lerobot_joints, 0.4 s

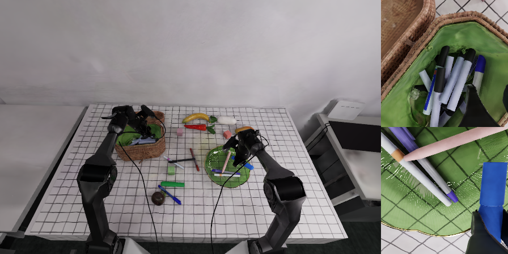R joints 9 107 -82 -9 70 -35, 364 -268 100, 2 -17 -99, 75 -65 12, 22. L joints -2 116 -111 -13 70 41, 483 214 170, 30 -22 -93, -68 -73 -4, 31. Camera -65 10 894, 63 -2 -78, 1 -100 3
{"right_j1.pos": 8.7, "right_j2.pos": 107.3, "right_j3.pos": -81.8, "right_j4.pos": -9.2, "right_j5.pos": 69.5, "right_j6.pos": -35.1, "right_grip.pos": 22, "left_j1.pos": -2.3, "left_j2.pos": 116.3, "left_j3.pos": -111.0, "left_j4.pos": -12.8, "left_j5.pos": 69.7, "left_j6.pos": 41.2, "left_grip.pos": 31}

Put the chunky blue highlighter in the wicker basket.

{"right_j1.pos": 8.7, "right_j2.pos": 104.7, "right_j3.pos": -83.1, "right_j4.pos": -1.9, "right_j5.pos": 69.5, "right_j6.pos": -36.8, "right_grip.pos": 3, "left_j1.pos": -3.9, "left_j2.pos": 113.2, "left_j3.pos": -105.5, "left_j4.pos": -15.3, "left_j5.pos": 65.8, "left_j6.pos": 33.0, "left_grip.pos": 39}
